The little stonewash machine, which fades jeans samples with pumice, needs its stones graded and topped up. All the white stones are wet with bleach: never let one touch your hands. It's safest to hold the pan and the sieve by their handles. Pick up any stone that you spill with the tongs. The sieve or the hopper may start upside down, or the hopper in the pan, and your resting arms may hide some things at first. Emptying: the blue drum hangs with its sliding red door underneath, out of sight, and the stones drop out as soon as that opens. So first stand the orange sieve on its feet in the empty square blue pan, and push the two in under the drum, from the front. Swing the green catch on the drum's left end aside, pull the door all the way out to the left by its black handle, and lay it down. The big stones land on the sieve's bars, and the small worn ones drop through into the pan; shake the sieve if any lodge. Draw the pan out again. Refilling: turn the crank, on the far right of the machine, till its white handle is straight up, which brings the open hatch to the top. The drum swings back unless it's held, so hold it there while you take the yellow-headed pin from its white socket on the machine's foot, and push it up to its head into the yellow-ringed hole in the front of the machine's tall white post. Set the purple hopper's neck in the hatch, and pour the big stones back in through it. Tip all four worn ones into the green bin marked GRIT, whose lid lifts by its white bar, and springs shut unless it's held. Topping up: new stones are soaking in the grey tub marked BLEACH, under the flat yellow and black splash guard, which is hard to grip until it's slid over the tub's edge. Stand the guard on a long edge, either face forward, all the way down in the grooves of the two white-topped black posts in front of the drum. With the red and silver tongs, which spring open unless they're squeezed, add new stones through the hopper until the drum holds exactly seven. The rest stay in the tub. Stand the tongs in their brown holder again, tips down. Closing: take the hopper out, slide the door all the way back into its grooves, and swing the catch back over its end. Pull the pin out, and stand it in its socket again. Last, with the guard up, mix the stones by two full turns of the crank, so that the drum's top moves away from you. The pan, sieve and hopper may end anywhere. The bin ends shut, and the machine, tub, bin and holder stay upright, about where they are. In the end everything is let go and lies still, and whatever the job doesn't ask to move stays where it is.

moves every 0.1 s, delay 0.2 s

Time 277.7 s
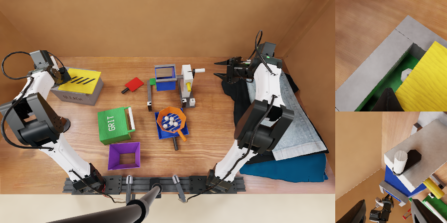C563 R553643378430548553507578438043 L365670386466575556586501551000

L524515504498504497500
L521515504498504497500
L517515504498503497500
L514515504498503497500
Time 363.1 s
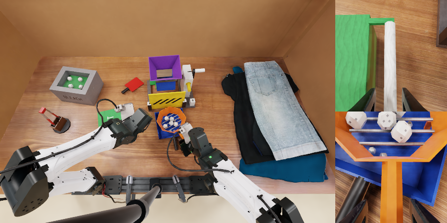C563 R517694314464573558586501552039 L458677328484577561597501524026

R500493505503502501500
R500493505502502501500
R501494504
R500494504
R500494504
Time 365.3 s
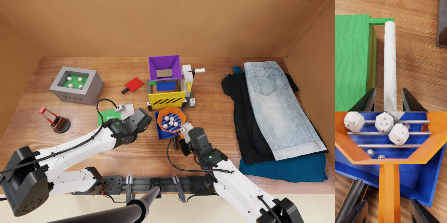C563 R517693315464572559586501551039 L458677328484577562597501524026

R499496503
R499496502
R499496502
R499496502
R499496502
R499496502
R499496502
R499496502
R499497502
R499498502
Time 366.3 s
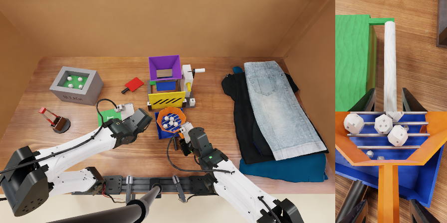C563 R517693315465572560586501550039 L458677328484577562597501524026

R499498502
R499498502
R499498501
R499498502
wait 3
R500499501501500500460
R500499501501500500460
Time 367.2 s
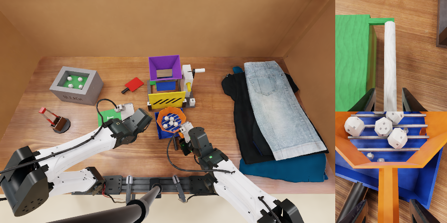C563 R517692315464571560587501550039 L458677328484577562597501524026

R500499500500500500485
R500500500500500500485
R500500500500500500485
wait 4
R498483503502500501490
R496466506503500501490
R497453506504500502490
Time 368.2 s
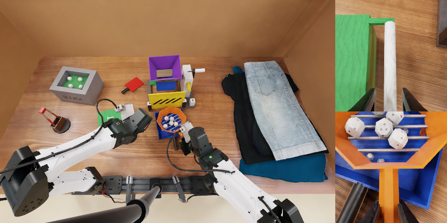C563 R517692315465572559587501550016 L458677328484577562597501524026

R497446506506499503490
R501443502505499503490
R503441498504498502490
R504438498504498502490
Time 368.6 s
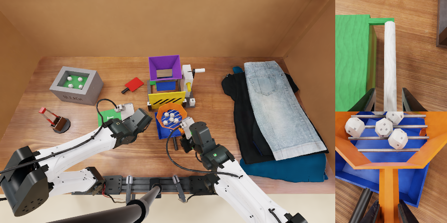C563 R517678315465572560587501550016 L458677328484577562597501524026

R503437498505496502490
R501438497504496502490
R500439497503496502490
R495439500503498503490
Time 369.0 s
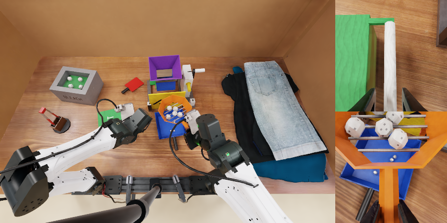C563 R520658313466571561587500549016 L458677328484577562597501524026

R491442503502499502490
R481448508501503502490
R474453513501508501490
R473465519500512501490
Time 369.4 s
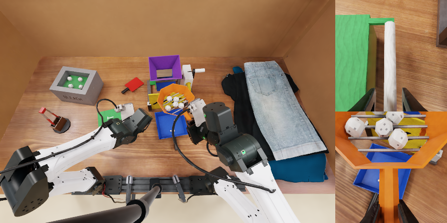C563 R517637314464570562586500551016 L458677328484577562597501524026

R476474525500515501490
R482482523500515501490
R481485524501514501490
R479486527502513501490
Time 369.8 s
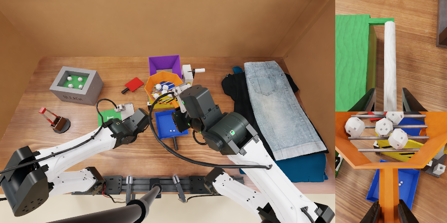C563 R506629320469571563590500544016 L458677328484577562597501524026

R480489526502511501490
R479491528502510501490
R476490529502510501490
R477490527502509501490
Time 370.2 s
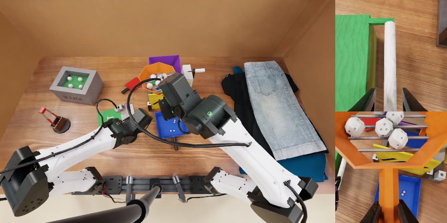C563 R497626330476572565594500534016 L458677328484577562597501524026

R476493528502511501490
R478493527502511501490
R479494525502511500490
R488496517501509500490
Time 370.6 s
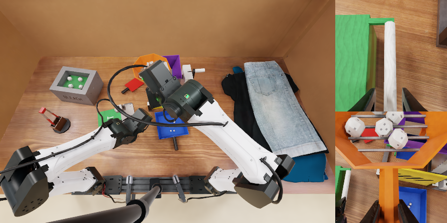C563 R489624338481572567596501527016 L458677328484577562597501524026

R491496514502508500490
R492495513502508500490
R490495514502508500490
R492498512502507499490
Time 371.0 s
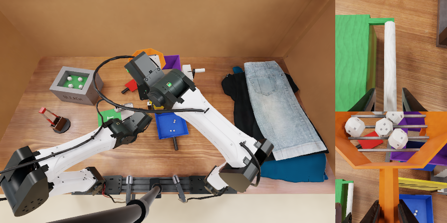C563 R483623344486572568598501519016 L458677328484577562597501524026

R494498510502506499490
R496497509502505499490
R496497509502505500490
R496498508502505499490
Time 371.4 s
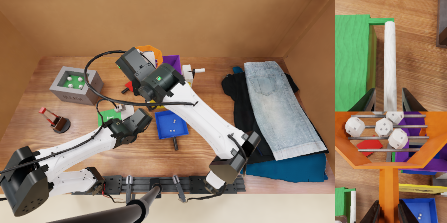C563 R481623346489572569599501515016 L458677328484577562597501524026

R496499508501505499490
R497499506501504499490
R499499504502503499490
R501499502
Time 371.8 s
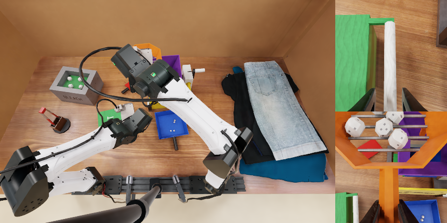C563 R479623349491572569599501512016 L458677328484577562597501524026

R501499502
R501499502
R501499502
R501499502
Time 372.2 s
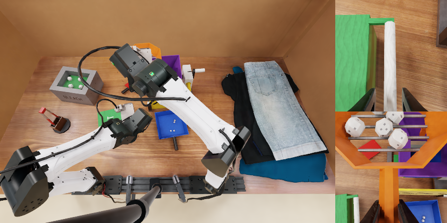C563 R479623349491572569599501511016 L458677328484577562597501524026

R501499502
R501499502
R501499502
hold
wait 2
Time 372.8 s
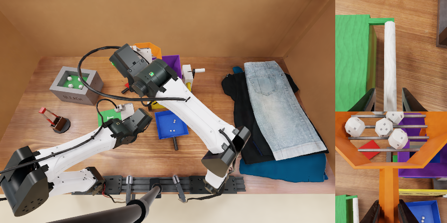C563 R479623349492571570599500511016 L458677328484577562597501524026

hold
hold
hold
hold
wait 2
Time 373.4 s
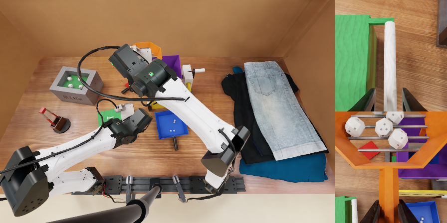C563 R479623349493571570599500510016 L458677328484577562597501524026

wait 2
R499505500498500506490
R499509500497500512490
R499513497496499517490
R504511493494499519490
R506501492495499521490
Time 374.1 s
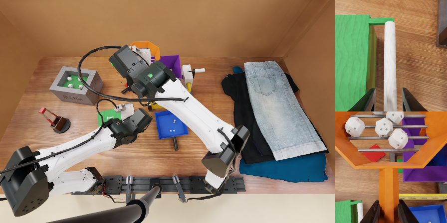C563 R477626351488570571599508510016 L458677328484577562597501524026

R506496492495499522490
R505493492495498522490
R504493492494497522490
R504492491494497522490
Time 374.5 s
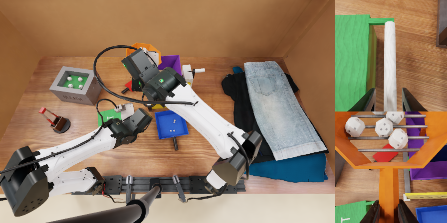C563 R478626351474567570596528508016 L458677328484577562597501524026

R504492491494496523490
R504492490494496523490
R504493490494496522490
R503494490494495522490
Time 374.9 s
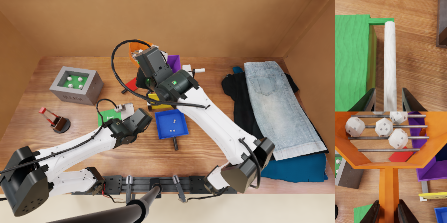C563 R479623351461561569587548507016 L458677328484577562597501524026

R504495490495495522490
R505495489495495522490
R505495488495495522490
R505495488495494522490
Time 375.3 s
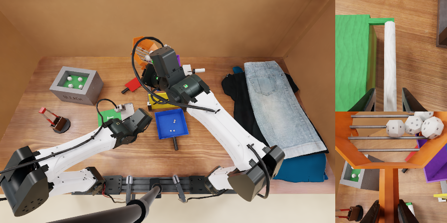C563 R481621352449552568575566505016 L458677328484577562597501524026

R506497489495494522490
R507500488494494522490
R506501488494494521490
R506502487494493521490
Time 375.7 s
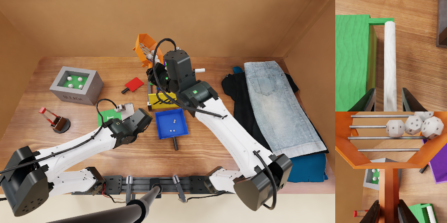C563 R483619353439540568558581504016 L458677328484577562597501524026

R507502487495493521490
R508503487495493521490
R508504487495493521490
R509504486494493521490
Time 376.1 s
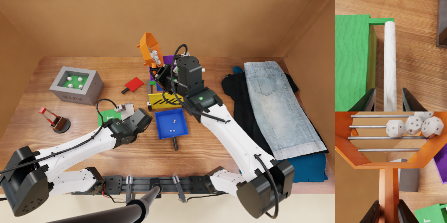C563 R486619354430525567536593503016 L458677328484577562597501524026

R509504486494493520490
R509502486494493520490
R509500487494493520490
R510501487494494519490
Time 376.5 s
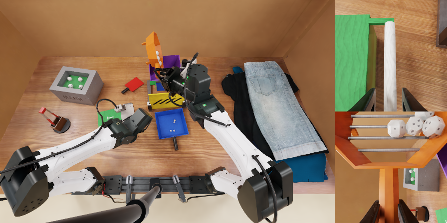C563 R489619354426511567517599502016 L458677328484577562597501524026

R509502487494494517490
R508504487495494514490
R508504488495494513490
R509506490495494513490
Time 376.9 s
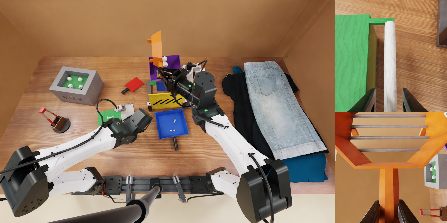C563 R492617353425497566497600501016 L458677328484577562597501524026

R508508491495495511490
R504512492494495506490
R501515493494495502490
R500514494497496500490
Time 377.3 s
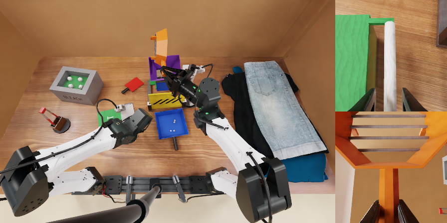C563 R495615352425487565483599500016 L458677328484577562597501524026

R501513494498496499490
R501514495498496498490
R501513495498496498490
R500513494499497498490
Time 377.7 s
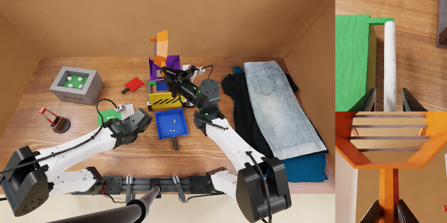C563 R495615352425487565481598498016 L458677328484577562597501524026

R500512494499497498490
R500513494499497497490
R500512494499496497490
R500512494499496497490
R500512494499497497490
R500512494499497497490
R500512494499497498490
R500511494500497498490
R500512494499497497490
R500512494499497497490
R500512494499496497490
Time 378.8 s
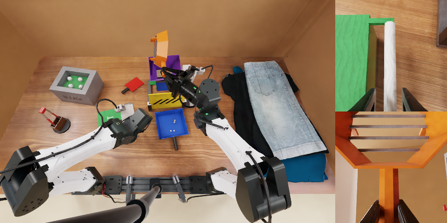C563 R495615352425487565481598498016 L458677328484577562597501524026

R500511494500496498490
R500511494500497498490
R500512494499497497490
R501512494499497497490
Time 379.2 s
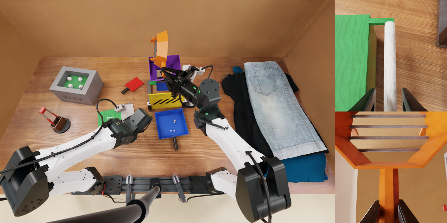C563 R495615352425487565481598498016 L458677328484577562597501524026

R500512494499497497490
R501511494500497498490
R501511494500497498490
R500511494499497497490
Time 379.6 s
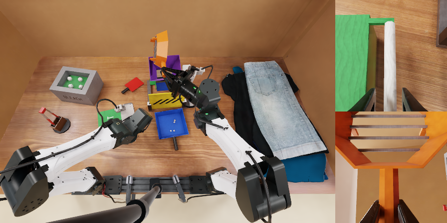C563 R495615352425487565481598497016 L458677328484577562597501524026

R500512494499497497490
R501512494499497497490
R501510494500497498490
R501510494500497498490
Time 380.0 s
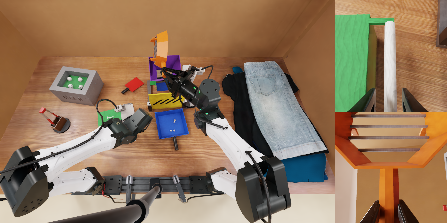C563 R494616352425487565481598497016 L458677328484577562597501524026

R508495482502499496490
R516480471503501495490
R523469461508503495490
R525462459514504495490
R525469462513504494490
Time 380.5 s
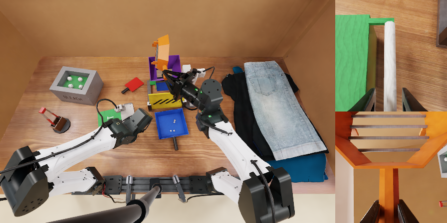C563 R498613346425492566483598494016 L458677328484577562597501524026

R517485476509503494490
R518488476509504493490
R520490472507505490490
R525485466509507489490
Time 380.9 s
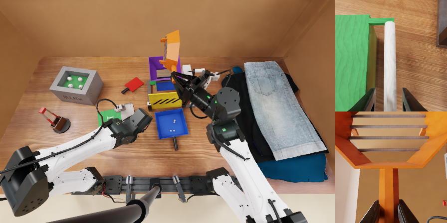C563 R504606337428490569487599501016 L458677328484577562597501524026

R526485463511508485490
R527493464510509480490
R524506472507509477490
R521513479506508475490
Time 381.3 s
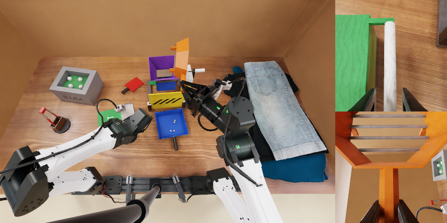C563 R512606326434501575500600499016 L458677328484577562597501524026

R517518484505507475490
R516523487503507474490
R513525489502506474490
R511525489502506474490
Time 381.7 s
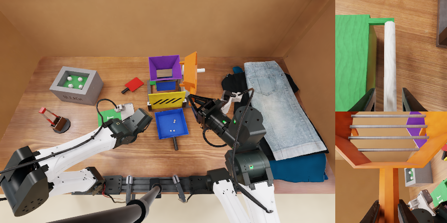C563 R518614319443520580523597492016 L458677328484577562597501524026

R510527491501505474490
R512529492500506474490
R511532495500507474490
R510534496499507475490
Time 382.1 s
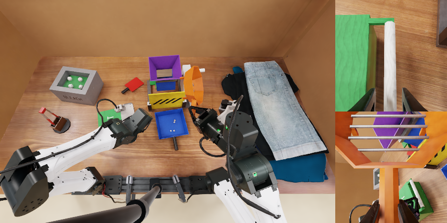C563 R519625315453539579546587485016 L458677328484577562597501524026

R512540497497508475490
R513548499495509474490
R513554501493510473490
R514554501493510474490
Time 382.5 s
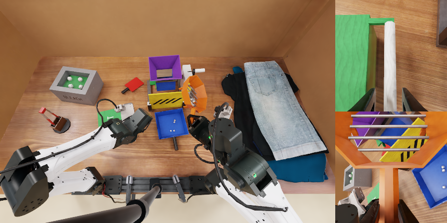C563 R519637312468554578568570479016 L458677328484577562597501524026

R514538502496509482490
R515537501496508483490
R515541499495508482490
R513540497495506484490
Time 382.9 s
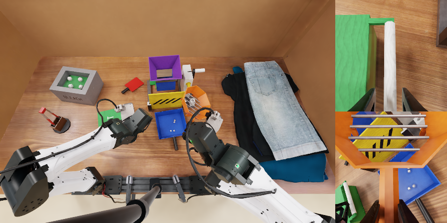C563 R521649312485563576579554471016 L458677328484577562597501524026

R515542497495506484490
R517543497495506483490
R516540497495505484490
R518542497494505483490
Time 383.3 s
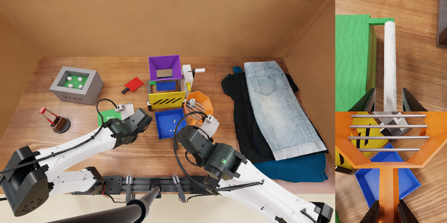C563 R524659312498568573584541465016 L458677328484577562597501524026

R520543497495506482490
R519541497495505483490
R519542497496505483490
R520541497496505484490
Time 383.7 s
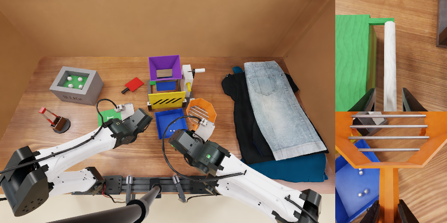C563 R527671311514573567588522458016 L458677328484577562597501524026

R521539496496505484490
R519534496497504487490
R516529497498503490490
R515525496499502492490
